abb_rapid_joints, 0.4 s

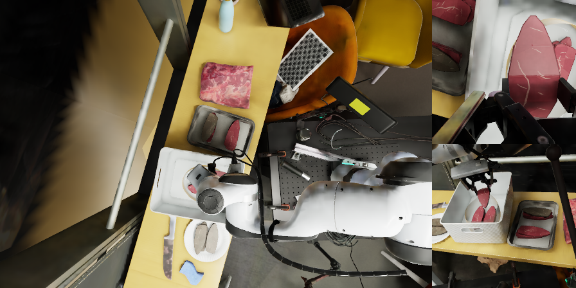R joints -4 19 2 -109 -6 130 1, 624 -35 226, 0 -7 -100, -2 100 -7, 56. Camera 603 -141 1175, 0 -3 -100, -100 2 0
MoveAbsJ [-3.6,19.2,1.8,-109.3,-6.0,129.5,1.1], vmax, fine, tool0;
g_MoveTo 56.1;

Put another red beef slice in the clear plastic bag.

MoveAbsJ [5.4,37.6,-2.2,-96.3,-13.7,130.9,24.6], vmax, fine, tool0;
g_MoveTo 35.0;
